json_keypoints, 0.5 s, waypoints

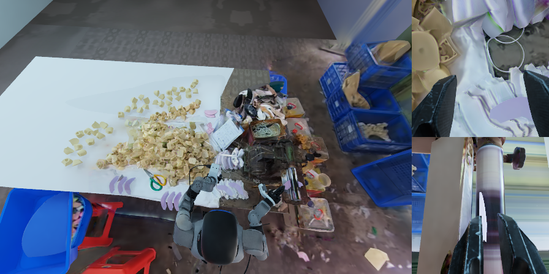R 245 -349 228, 70 -71 7, 0 10 100, 10. L 315 4 128, 56 -27 -78, -25 -96 14, 48. Camera 56 53 1109, 46 3 -89, 8 -100 0
{"right": {"points": [161.0, -263.9, 219.4, 244.8, -350.9, 213.1, 244.7, -347.9, 243.3]}, "left": {"points": [248.0, 35.8, 222.3, 306.7, -28.8, 133.2, 324.0, 36.7, 123.4]}}

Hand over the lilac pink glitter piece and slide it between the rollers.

{"right": {"points": [161.8, -260.4, 218.1, 246.0, -348.6, 183.4, 246.8, -341.9, 265.0]}, "left": {"points": [248.2, 35.5, 221.8, 307.0, -29.5, 132.8, 324.4, 36.6, 122.8]}}
